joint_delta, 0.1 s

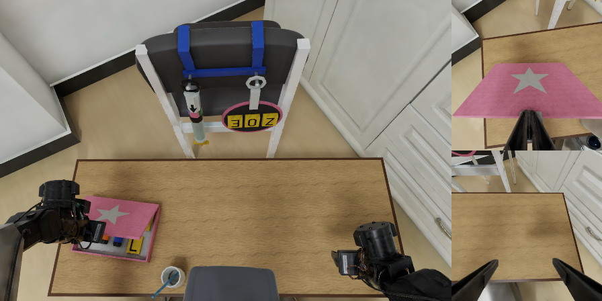R joints 20 75 -30 8 -12 14, 240 -282 501, 34 1 -94, 2 -100 -1, 79. L joints 6 95 -48 17 -4 13, 292 361 467, 15 -1 -99, -11 -99 0, 3. Camera 160 -1 1276, 41 3 -91, 2 -100 -2

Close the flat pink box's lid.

R500500500500500500501 L506506585429499506499
